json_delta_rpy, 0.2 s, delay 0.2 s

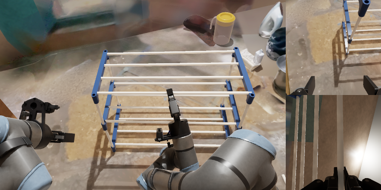R 582 -8 415, 70 25 67, -69 -2 73, 13. L 375 359 422, 49 0 -87, -3 -100 -2, 88. Camera 7 -4 1057, 65 11 -75, 7 -99 -8

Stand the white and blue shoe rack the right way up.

{"right": {"position": {"x": -0.4, "y": -0.2, "z": -0.5}, "grip": 0.57}}
